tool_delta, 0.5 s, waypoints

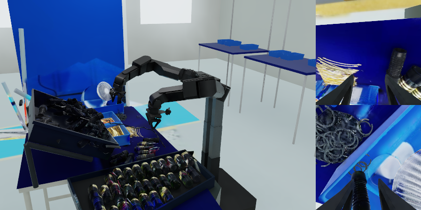R -312 685 1949, -26 96 -1, -90 -24 37, 39. L -35 687 1527, -13 98 12, 32 16 -93, 51. Base. Camera 777, 0 34 94, 100 0 0

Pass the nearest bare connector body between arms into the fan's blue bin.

R502502472500500500502 L504542510500514500499 B500500500
